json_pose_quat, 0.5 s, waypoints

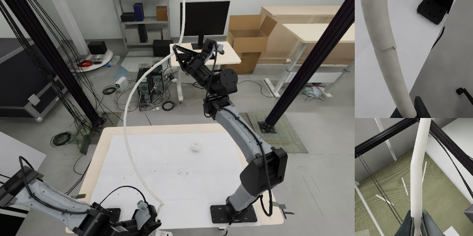R 376 -71 594, 38 71 59, 82 4 -57, 8. L -36 22 99, 19 -79 -58, -83 -45 33, 8. Camera -104 -65 803, 66 0 -75, -2 -100 -1
{"right": {"position": [0.376, -0.071, 0.594], "rotation": [0.717, -0.447, -0.069, -0.530], "gripper": 0.008}, "left": {"position": [-0.036, 0.022, 0.099], "rotation": [0.353, 0.798, -0.390, 0.294], "gripper": 0.008}}

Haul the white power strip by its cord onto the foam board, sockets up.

{"right": {"position": [0.373, -0.055, 0.581], "rotation": [0.718, -0.465, -0.088, -0.510], "gripper": 0.000}, "left": {"position": [-0.036, 0.006, 0.138], "rotation": [0.403, 0.782, -0.353, 0.318], "gripper": 0.000}}
